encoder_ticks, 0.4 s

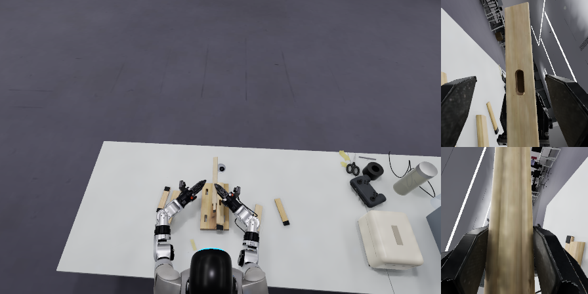R joints -34 0 -20 24 77 53 8, 410 -5 175, 69 70 16, 23 -1 -97, 34. L joints -37 18 6 29 -88 50 -9, 424 53 176, 69 -72 6, -24 -16 96, 59. Camera -97 -5 1207, 57 -1 -82, 2 -100 3
1662,2049,1821,2316,2920,2648,2137,34,1622,2258,2119,2382,1049,2618,1947,59

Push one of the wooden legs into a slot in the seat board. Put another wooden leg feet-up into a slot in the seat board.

1699,2066,1871,2144,2875,2670,1921,0,1620,2386,2102,2323,1076,2699,2030,66
